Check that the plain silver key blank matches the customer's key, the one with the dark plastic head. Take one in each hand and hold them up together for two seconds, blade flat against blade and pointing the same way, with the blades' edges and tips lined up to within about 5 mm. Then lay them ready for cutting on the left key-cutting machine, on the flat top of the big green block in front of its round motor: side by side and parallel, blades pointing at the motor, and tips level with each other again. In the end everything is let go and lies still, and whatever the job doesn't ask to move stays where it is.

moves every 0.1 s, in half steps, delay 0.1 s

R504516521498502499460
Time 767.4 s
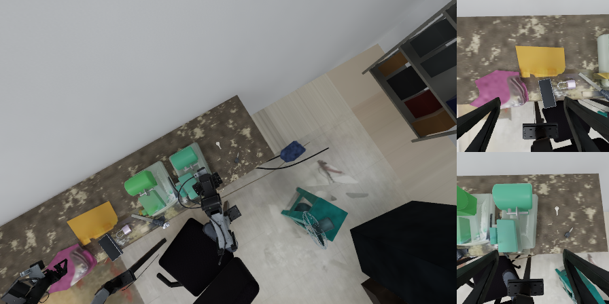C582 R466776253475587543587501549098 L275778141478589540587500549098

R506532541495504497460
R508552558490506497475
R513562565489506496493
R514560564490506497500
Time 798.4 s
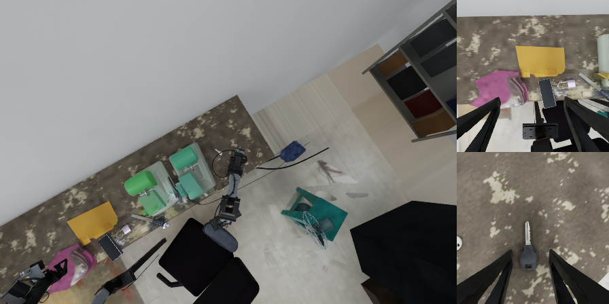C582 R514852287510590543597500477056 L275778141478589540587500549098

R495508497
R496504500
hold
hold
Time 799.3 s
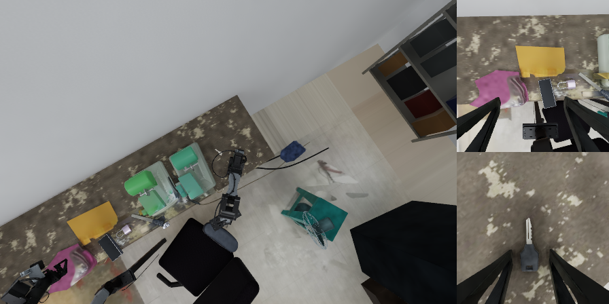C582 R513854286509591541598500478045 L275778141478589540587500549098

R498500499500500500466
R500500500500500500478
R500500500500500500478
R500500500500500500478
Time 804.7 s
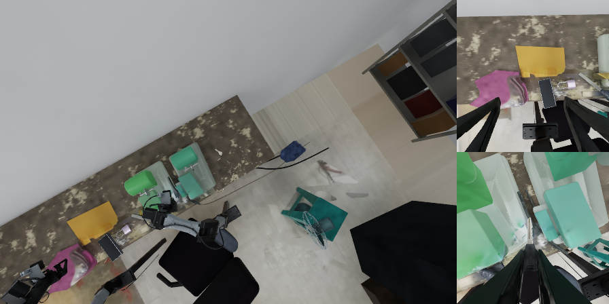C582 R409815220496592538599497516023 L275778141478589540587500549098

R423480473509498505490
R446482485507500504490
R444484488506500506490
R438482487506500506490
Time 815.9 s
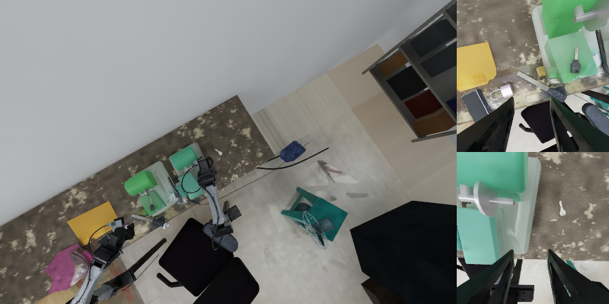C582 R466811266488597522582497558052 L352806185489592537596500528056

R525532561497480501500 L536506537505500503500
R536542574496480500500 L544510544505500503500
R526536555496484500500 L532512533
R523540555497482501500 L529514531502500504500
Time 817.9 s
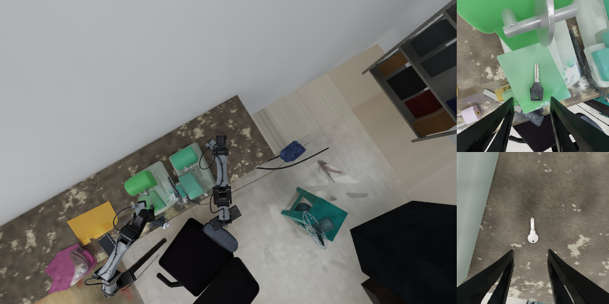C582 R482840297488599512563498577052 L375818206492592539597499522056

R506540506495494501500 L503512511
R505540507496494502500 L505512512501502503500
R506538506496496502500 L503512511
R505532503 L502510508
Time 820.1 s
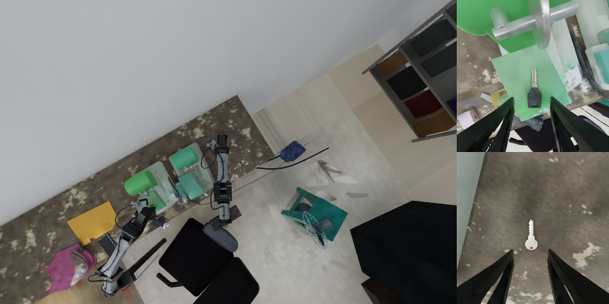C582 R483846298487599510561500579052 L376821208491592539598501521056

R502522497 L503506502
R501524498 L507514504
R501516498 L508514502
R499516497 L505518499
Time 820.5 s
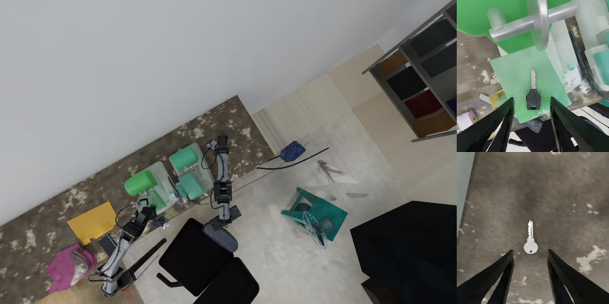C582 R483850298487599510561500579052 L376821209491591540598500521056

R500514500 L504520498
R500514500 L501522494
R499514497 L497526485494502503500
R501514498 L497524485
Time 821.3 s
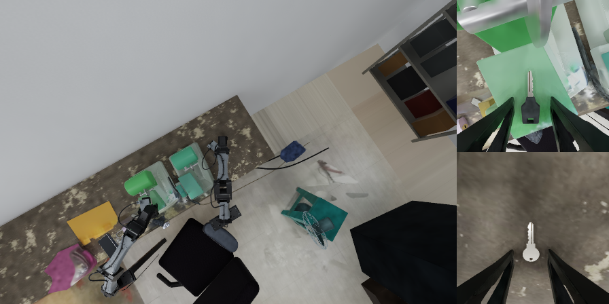C582 R483854298487599510561500579052 L377827211491591541598500521056

R499508497 L498502483
R499508497 L498502483
R499508497 L497502482
R499508497 L497502482
R499508497 L498502483
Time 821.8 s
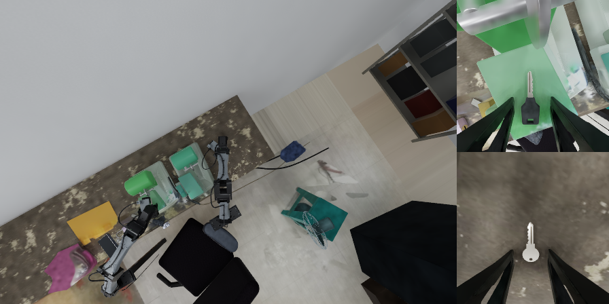C582 R483854298486598510561500579052 L377827211491591541598500521056

R501508498 L498502483
R499508497 L501502487
R499508497 L502502489
R499508497 L504500493
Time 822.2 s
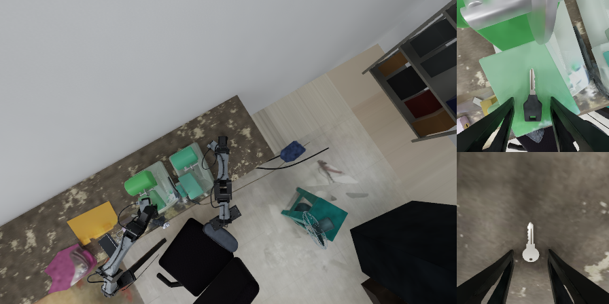C582 R483854298486598510561500579052 L376827210490591540598501521056

R499508497 L503500495
R499508497 L505500496
R499508497 L502500497
R499508497
R499508497
R499508497
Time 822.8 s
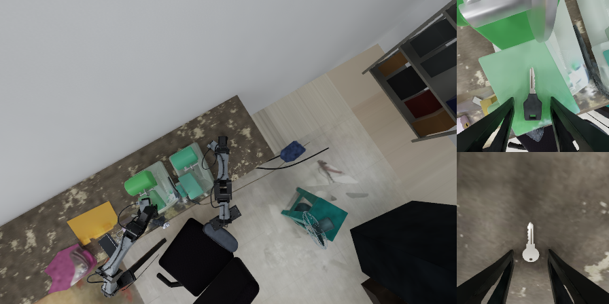C582 R483854298486598510561500579052 L376827209491591540598501521056

R499508497
R499508497498502499460 L503500499502500501460
R499508497498502499460 L500500500502500501460
R503508495498502496469 L499500502500498500466
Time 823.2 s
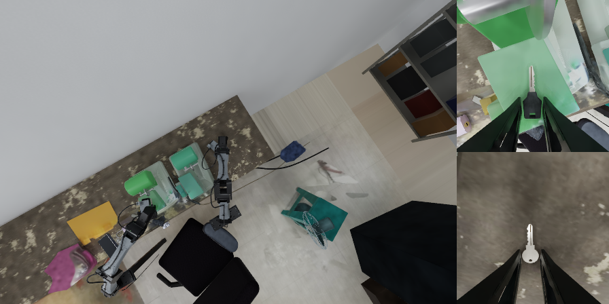C582 R483854298485598511561500579028 L377827208491592539598501520029

R503508495498500496475 L498502503500498500477
R503508495498500496475 L499500506502498501478
R503508495496500495475 L499500506502498501478
R503508495 L499500506
R503508495 L499500506
R503508495 L499500506
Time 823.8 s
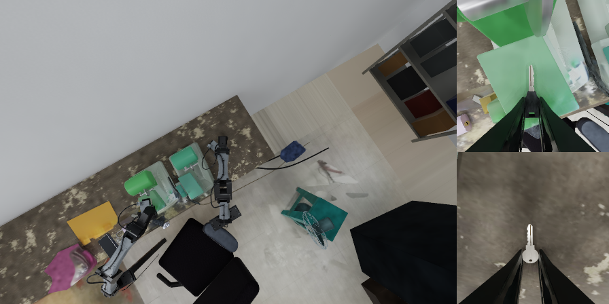C582 R482854298485598511561500579025 L377827208491592539598501520023

R503508495 L499500506
R503508495 L500500507
R503508495 L500500507
R503508495 L500500504
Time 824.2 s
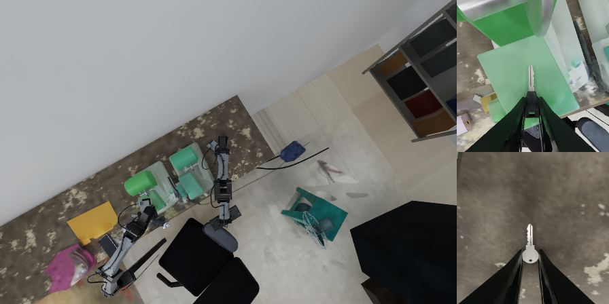C582 R482854298485598511561500579025 L377827208491592539598501520023

R503508495
R503508495
R503508495
R503508495
R503508495
R503508495
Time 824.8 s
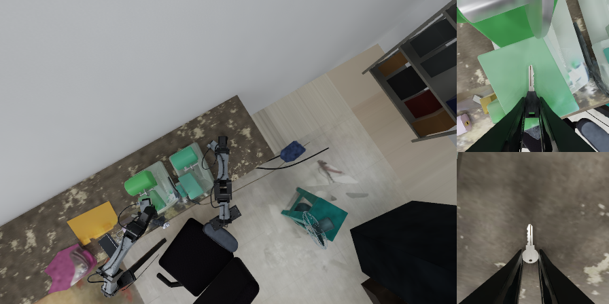C582 R482854298485598511561500579025 L377827209491592539598501521023

R503508495
R503500495 L501494498
R503492495 L502488497
R503480495 L503480495
R504470498 L506472494
R503470502 L505478496
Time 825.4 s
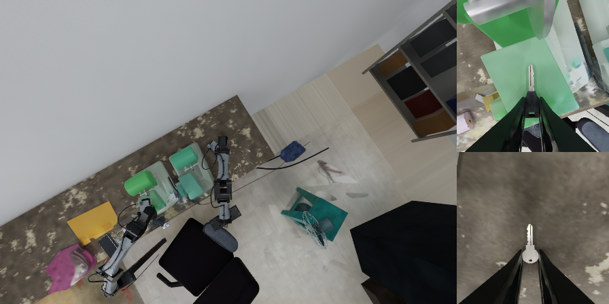C582 R483854297485599509561502579025 L376825208490592538598502521023

R502472508 L504486498
R502472513506502497490 L501494498
R503472515506502497490 L501494498
R504472514506500497490 L501494498
R504472514506500497490 L501494498
R503472515506500497490 L503494499
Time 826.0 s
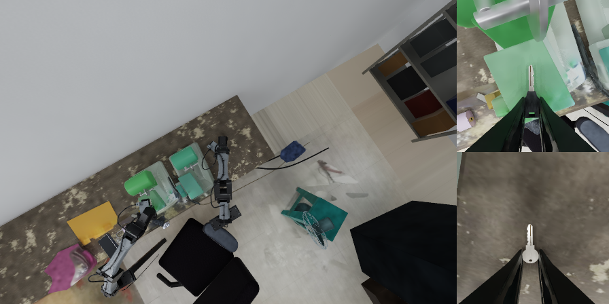C582 R483854296486599507561503579025 L377824208490592539598502521023

R501474514506500497490 L503494499
R500480512505500499490 L502494501
R499486506
R500488504
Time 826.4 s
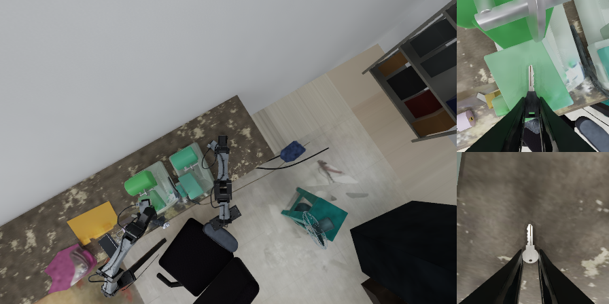C582 R483852297487599509561501579025 L377824208490592539598502521023

R498488503
R499490502
R499490502
R499492502
R499494502
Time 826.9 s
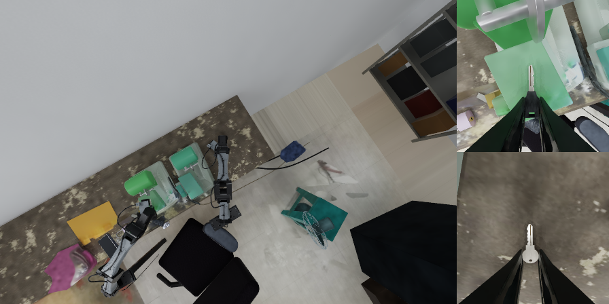C582 R483851298487599509561500579025 L377823208490591539598501521023

hold
hold
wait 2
R501482494 L500486493502500497490
R503466490 L500472488503498495490
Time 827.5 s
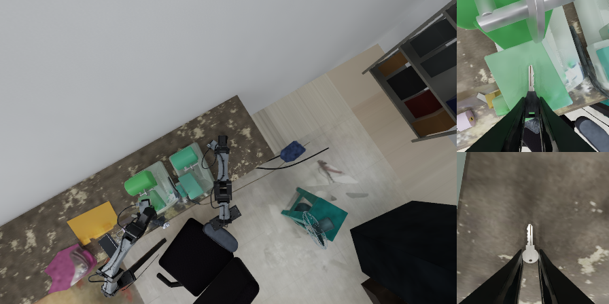C582 R483851298487599510561500579025 L377823208490591539598501521023

R503442483 L498462483503496490490
R500426479 L499450478505494487490
R500438484 L499448478507496488490
R496440479 L500444479509496484490
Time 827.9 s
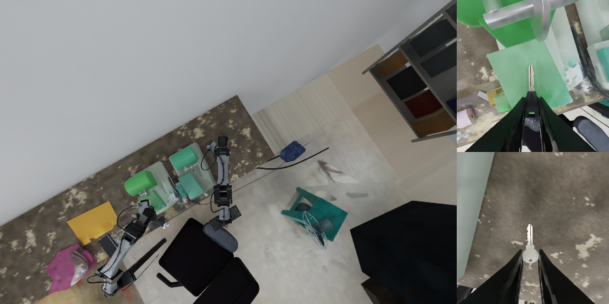C582 R483841294487599509561501579025 L377822207491591539597500523023

R490442469 L502448480508496482490
R488442461 L501454478507496481490
R480440456496502507490 L500454479508494479490
R469446450489504515490 L499454478509492477490
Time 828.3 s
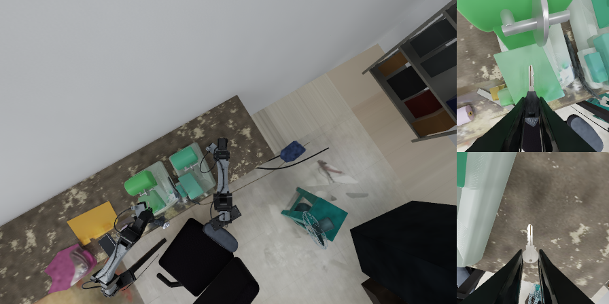C582 R483829288487599510562500578025 L377817205495590543597493525023

R462452450486504520490 L497456477509492477490
R451454453486504524490 L497456477509492473490
R443454451484504528490 L496458479510492471490
R439456450486504529490 L494460478510492471490
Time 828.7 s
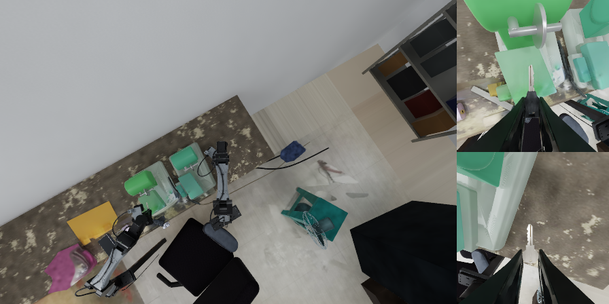C582 R480820278481598502564511576025 L378812204502588548594482528023

R434460450485506530490 L490462478508492470490
R430464445484506532490 L487464479509490468490
R428466444482506531490 L489466480509490468490
R426472441479506532490 L489468480507492467490
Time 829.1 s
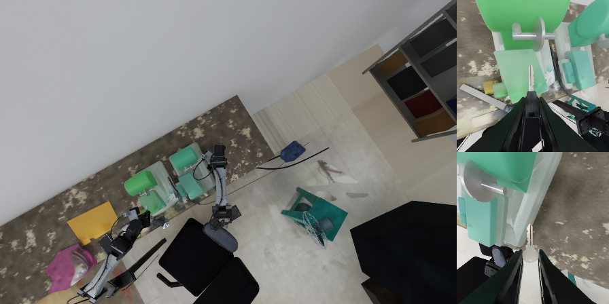C582 R471812268468595495564525573025 L377808202512582555589466531023

R424480435476506530490 L490470478507492467490
R425486433473508531490 L490472478507492467490
R422490431471508530490 L490472478507494467490
R422490431470508531490 L492472479510496467490
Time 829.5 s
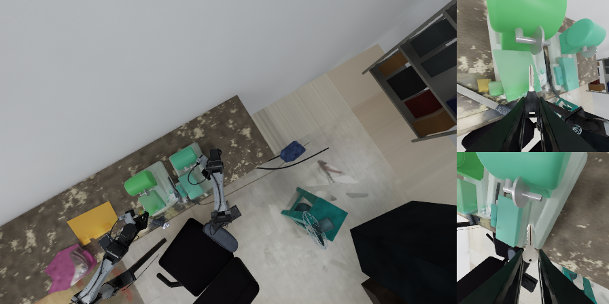C582 R462807261458590490562537569025 L376805201520577560582453533023

R420490430470508531490 L490474478509496468490
R420492430470508531490 L490476478507496467490
R419492432468508530490 L490478478507498467490
R419492437468508530490 L490478478507498467490
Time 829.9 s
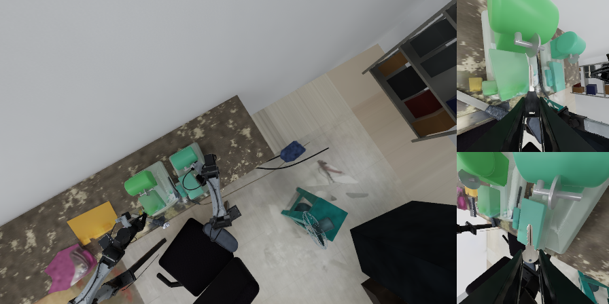C582 R452803250447583482558551563025 L375802201528569567572439532023

R417494440468510530490 L493480477506500469490
R418494438468510530490 L494480478506500469490
R419492437467510529490 L493482477506500469490
R419492437465508528490 L493482477506502469490
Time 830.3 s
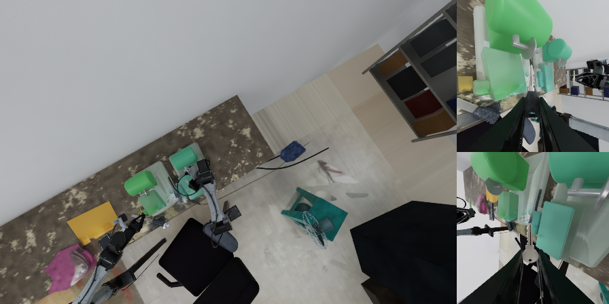C582 R440801241436574477553563557025 L374799200536560571562427530023

R420494435462508529490 L493482477506502469490
R422496436462508526490 L494484478508504470490
R423498434458508524490 L495486476507504472490
R424498432456508523490 L495486476507506472490
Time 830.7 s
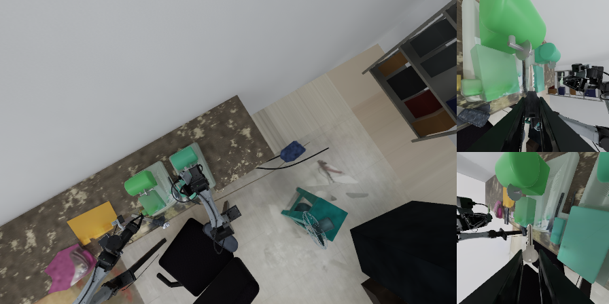C582 R427799234426562474543574552025 L374797200543550575550418526023

R428500433453508521490 L495486476507506472490
R431504432452508518490 L494486478507508472490
R431506432449506516490 L495490476507508472490
R435512432447506511490 L495490476506508474490
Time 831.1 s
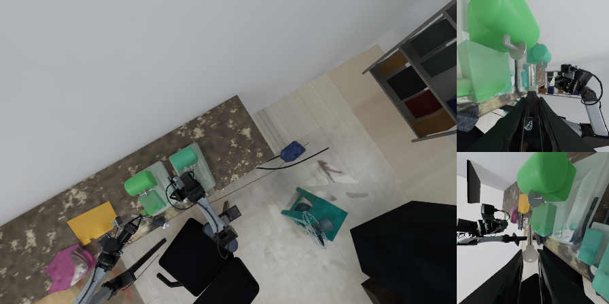C582 R413796226415546472530584545025 L373795200549539578539410521023

R437518433447504508490 L498492476506510474490
R436524435448504506490 L499488478508510475490
R440530437447504504490 L498490476507510476490
R438536443447506499490 L500492477507512476490
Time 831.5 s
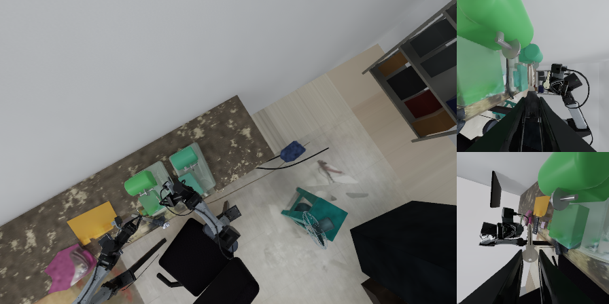C582 R400792217409527468515593535025 L373794200554528579527405515023

R435544453451508497490 L501494478507512476490
R432554462455510494490 L500496479506512478490
R454568480460510486490 L500508479500510484490
R459568487465510484490 L499516481499510486490
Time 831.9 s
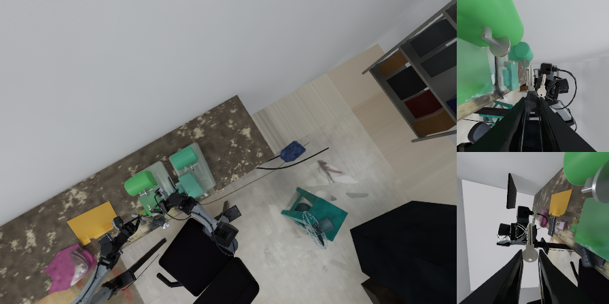C582 R390788208408511463503598521025 L373791199559515579515401508023

R458558489473510491490 L500518484501512487490
R455558485476508493490 L501522487501512487490
R460564488477508489490 L501530487497512489490
R473564496480506486490 L502532485495510493490
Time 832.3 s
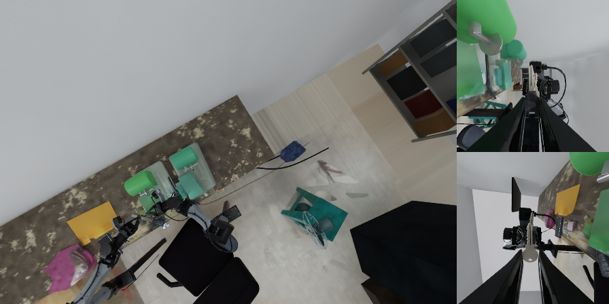C582 R384788205407504464500599511025 L373789199562506578507400502023

R478560499485506489490 L499528486496510495490
R479554497489506491490 L499524486498508496490
R478556494489504491490 L498524487498508496490
R478558494490504489490 L499526486498508496490
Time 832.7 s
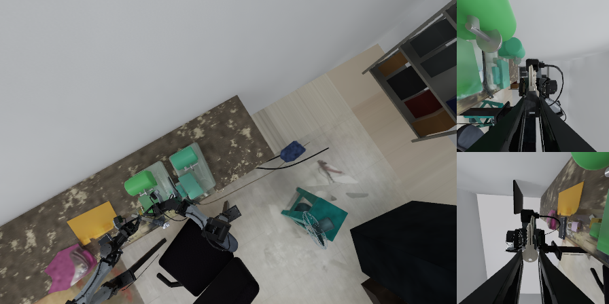C582 R380789203406500465498600506025 L374789199564503577503400501023

R477558496490504489490 L498526487498508496490
R478554494489504491490 L501520491498508496490
R481552496492504490490 L501514491499506497490
R486552501493504489490 L501512491
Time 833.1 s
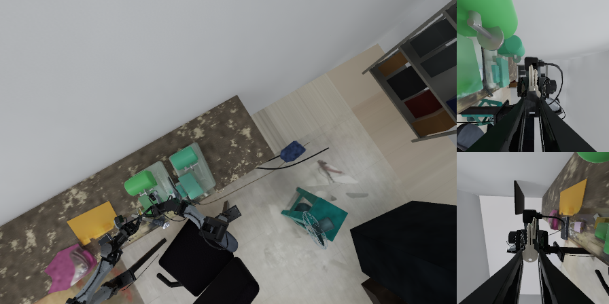C582 R378790202406498466497600503025 L374791198565502576501400501023

R489550503494504490490 L499512490
R492548502496502491490 L498514492
R492548502496502491490 L499510495
R493550500497502489490 L499504497
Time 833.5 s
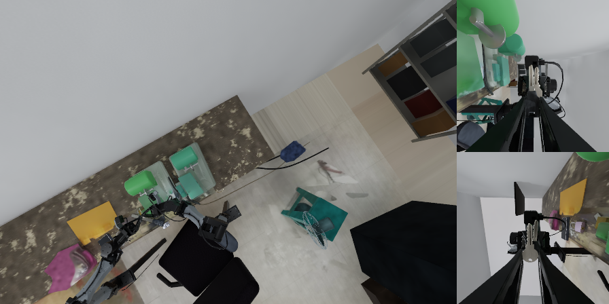C582 R378790202406498466497600502025 L373792198566502575501400502023

R494544499496502491490
R498528499499502495490
R500516500
R500506500
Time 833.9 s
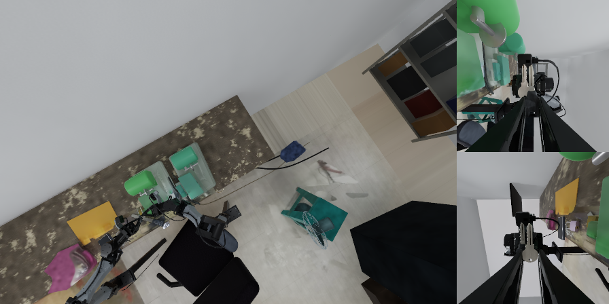C582 R377796202406501467501600500025 L374792197567502574501400502023

hold
hold
hold
R502496497 L500506500
R503490495500500500490 L500512500
